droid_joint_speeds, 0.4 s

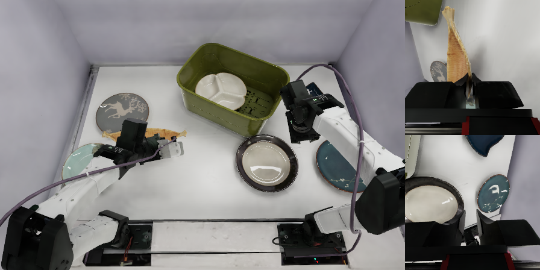R joints 17 83 69 -60 27 11, 279 -297 146, 35 -38 -86, -4 -92 39, 29. L joints -18 65 36 -23 11 62, 275 209 86, 50 -38 -78, -87 -19 -46, 7. Camera -108 43 854, 49 0 -87, -1 -100 0

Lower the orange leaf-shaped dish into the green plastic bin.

[0.01, -0.17, -0.41, 0.23, 0.15, -0.19, 0.68, -0.14, 0.16, 0.46, -0.20, -0.08, -0.09, 1.00]
